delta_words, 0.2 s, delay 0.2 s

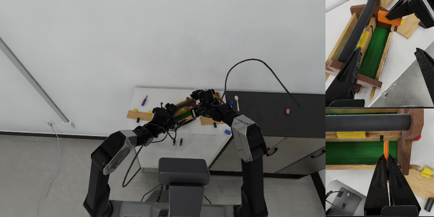R 168 818 550, -30 77 57, 89 2 45, 4. L 81 781 483, 65 42 64, 71 -1 -71, 69. Camera 927, 0 83 56, 100 0 0

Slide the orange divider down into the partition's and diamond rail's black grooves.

R left 10 down 10 away 6 ccw 1 tipright 1 close 4 L up 1 near 2 tipnear 1 tipleft 1 open 1
